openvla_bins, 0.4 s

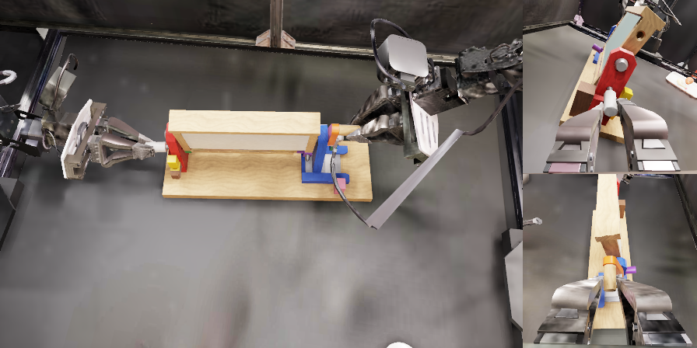R 128 -61 635, -72 25 64, 4 -92 39, 13. L -177 -42 716, 99 13 11, -1 68 -74, 13. Camera 699, -1 -43 -90

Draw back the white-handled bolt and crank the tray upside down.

125 127 138 133 123 134 0 128 128 128 128 127 128 0
